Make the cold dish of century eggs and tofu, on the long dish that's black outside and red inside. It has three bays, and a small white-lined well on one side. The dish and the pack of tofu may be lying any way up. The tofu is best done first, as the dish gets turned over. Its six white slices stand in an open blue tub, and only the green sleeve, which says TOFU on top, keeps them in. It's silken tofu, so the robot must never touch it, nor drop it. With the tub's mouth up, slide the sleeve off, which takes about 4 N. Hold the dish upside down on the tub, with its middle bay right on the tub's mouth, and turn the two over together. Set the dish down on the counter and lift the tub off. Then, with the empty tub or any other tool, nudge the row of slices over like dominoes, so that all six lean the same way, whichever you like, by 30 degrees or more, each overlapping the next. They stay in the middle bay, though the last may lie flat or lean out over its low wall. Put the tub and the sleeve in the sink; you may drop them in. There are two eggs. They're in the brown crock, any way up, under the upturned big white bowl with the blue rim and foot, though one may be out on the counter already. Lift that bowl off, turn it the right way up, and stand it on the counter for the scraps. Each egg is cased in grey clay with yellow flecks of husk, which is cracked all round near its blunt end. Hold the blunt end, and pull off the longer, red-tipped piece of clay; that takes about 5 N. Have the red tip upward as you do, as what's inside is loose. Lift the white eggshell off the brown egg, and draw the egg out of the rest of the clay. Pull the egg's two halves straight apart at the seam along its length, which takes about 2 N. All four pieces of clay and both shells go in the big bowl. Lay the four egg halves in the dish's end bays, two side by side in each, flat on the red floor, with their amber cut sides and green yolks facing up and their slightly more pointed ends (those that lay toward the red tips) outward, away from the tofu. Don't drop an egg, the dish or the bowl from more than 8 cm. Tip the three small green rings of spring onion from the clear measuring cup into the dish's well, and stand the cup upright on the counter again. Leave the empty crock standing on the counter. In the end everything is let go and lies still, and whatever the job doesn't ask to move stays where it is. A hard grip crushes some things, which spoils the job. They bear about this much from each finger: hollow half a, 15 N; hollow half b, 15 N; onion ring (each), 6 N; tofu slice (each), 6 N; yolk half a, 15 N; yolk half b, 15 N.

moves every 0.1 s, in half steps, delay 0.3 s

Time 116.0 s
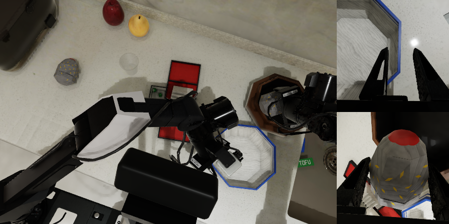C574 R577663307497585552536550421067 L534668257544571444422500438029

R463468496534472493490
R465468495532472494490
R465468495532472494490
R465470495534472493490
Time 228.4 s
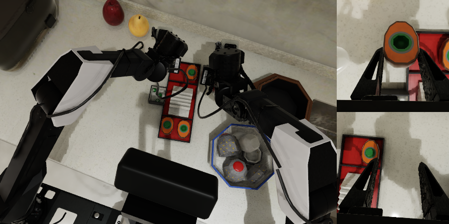C574 R535659330507572569599505485048 L496675347510580559599500484040

R521482489 L519512494
R518486492 L515510495
R515488493 L513510496
R515492493 L513510496
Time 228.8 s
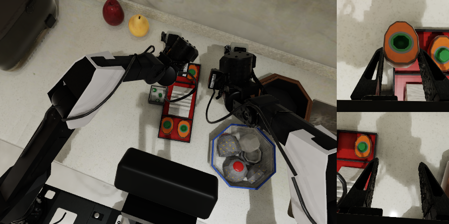C574 R539657327507573568599505485048 L502679346510580559599500483040

R515492493 L515512493
R516492492 L515512493
R513492496 L509508495
R508494497 L503504497
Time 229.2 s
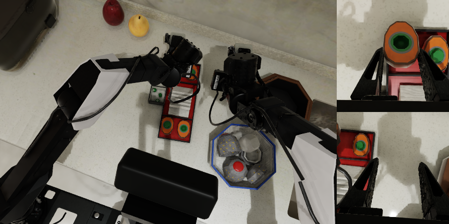C574 R541655325507572569599505485048 L505680346510580559599500483040

R506496500
R506498498
R506498498
R506498500
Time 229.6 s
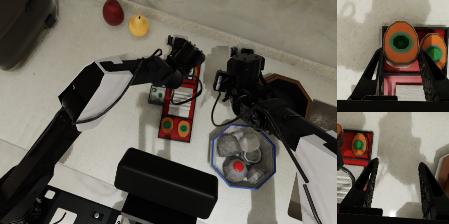C574 R542654325507572569599505485048 L506681345510580559599500483040

R504498501
hold
hold
hold
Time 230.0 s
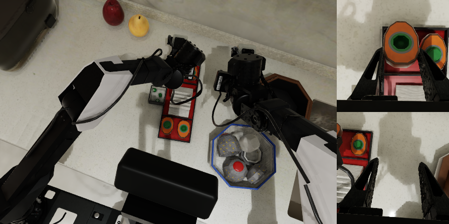C574 R542654325507572569599505485048 L506681345510580559599500483040

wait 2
L500506500502498499500
L500510500
L499520498503498501500
L499528496
L499530496
L499524498502498499500
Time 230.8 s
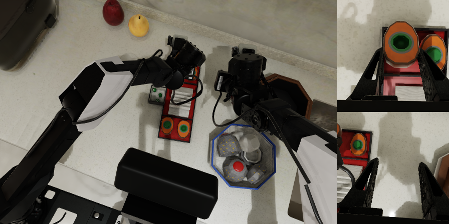C574 R542654325507572569599505485048 L506681345509579560599500485040

L500516500
L498510501
L498504501500500500514
L499502503500500500507
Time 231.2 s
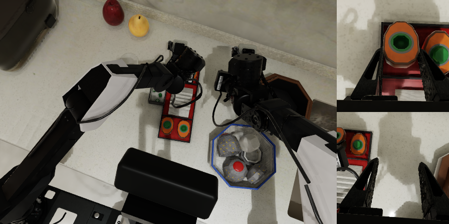C574 R542654325507572569599505485048 L506686345508579561599501485040

hold
hold
hold
hold
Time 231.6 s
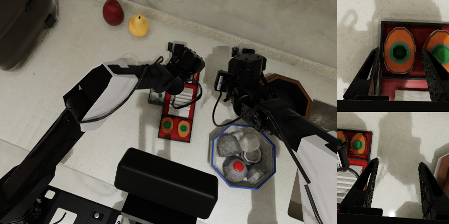C574 R542654325507572569599505485048 L506687344508579561599501486049

hold
L502498499
L501496497
L499490496
L498482494
L499468492
L501458489
L494442489
L488432489
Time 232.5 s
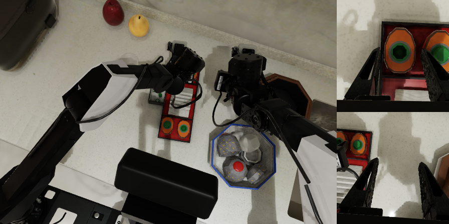C574 R542654325507572569599505485048 L506686344508579561599501486048

L467418496
L449412498
L429412503
L420414508
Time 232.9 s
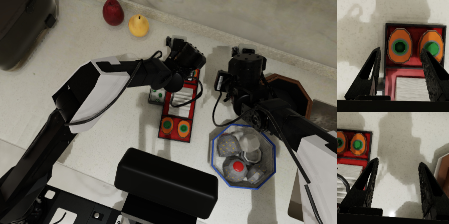C574 R542654325507572569599505485048 L505675342508579561599501486048

L433436508
L451456504
L477482499
L489496497
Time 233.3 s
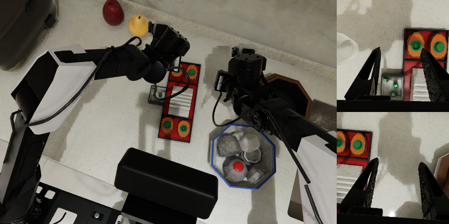C574 R542654325507572569599505485048 L493659343509578562599500486048

L496502499
L497502499
hold
hold
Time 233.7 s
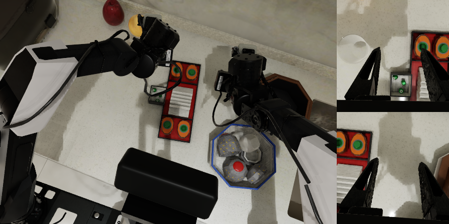C574 R542654325507572569599505485048 L489655343509578562599500486048

hold
hold
hold
hold
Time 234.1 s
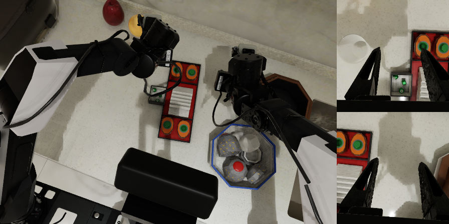C574 R542654325507572569599505485048 L489655343509578562599500486048

hold
hold
hold
hold
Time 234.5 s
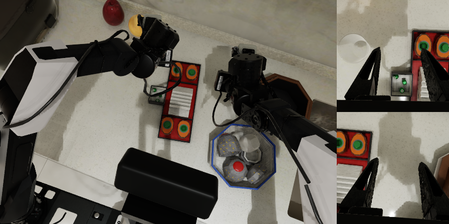C574 R542654325507572569599505485048 L489655343509578561599500486048

hold
hold
hold
hold
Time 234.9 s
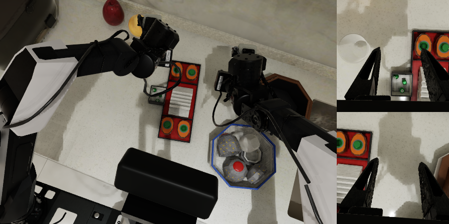C574 R542654325507572569599505485048 L489655343509578561599500486048

done
